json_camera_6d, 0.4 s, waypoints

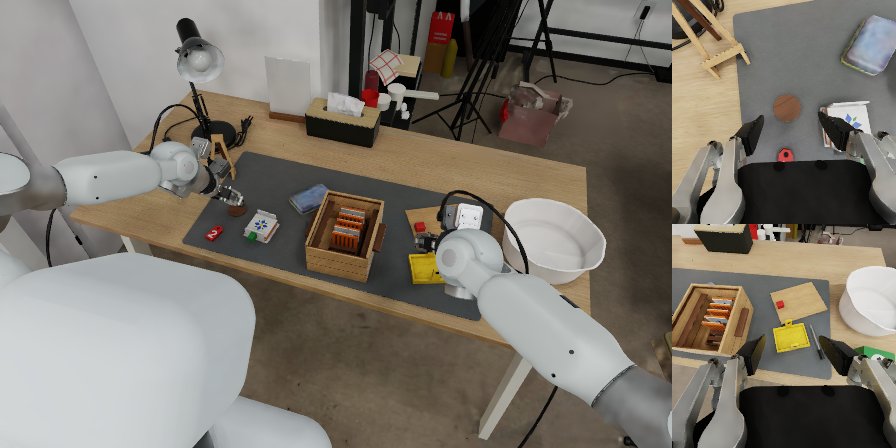R 228 41 991, 10 -1 99, 99 13 -10, 75. L -290 -61 1254, 18 25 95, 92 29 -25, 73. Camera 968, 0 -66 -75
{"right": {"position": [0.228, 0.041, 0.991], "rotation": [0.130, -0.991, -0.022, 0.986, 0.132, -0.101], "gripper": 0.075}, "left": {"position": [-0.290, -0.061, 1.254], "rotation": [0.342, -0.922, 0.179, 0.922, 0.293, -0.253], "gripper": 0.073}}

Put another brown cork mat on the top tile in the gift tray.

{"right": {"position": [0.228, 0.041, 0.991], "rotation": [0.129, -0.991, -0.022, 0.986, 0.131, -0.102], "gripper": 0.075}, "left": {"position": [-0.285, -0.043, 1.303], "rotation": [0.344, -0.921, 0.181, 0.922, 0.296, -0.249], "gripper": 0.072}}
